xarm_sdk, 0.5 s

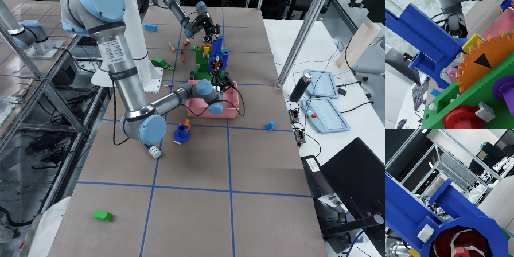R 513 -127 210, 3 100 1, 64 -1 -77, 20. L 505 146 234, 37 -86 -34, -65 1 -76, 45. Camera 420 -1132 1012, -3 57 -82, 100 5 0
right.set_servo_cartesian([513.1, -126.6, 209.9, -89.5, -39.7, -2.0])
right.set_gripper_position(196)
left.set_servo_cartesian([504.7, 146.1, 234.0, -114.3, -34.0, -142.4])
left.set_gripper_position(434)

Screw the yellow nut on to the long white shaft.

right.set_servo_cartesian([513.1, -118.7, 210.3, -89.5, -39.8, -1.9])
right.set_gripper_position(2)
left.set_servo_cartesian([504.8, 146.1, 234.0, -114.3, -34.0, -142.5])
left.set_gripper_position(440)
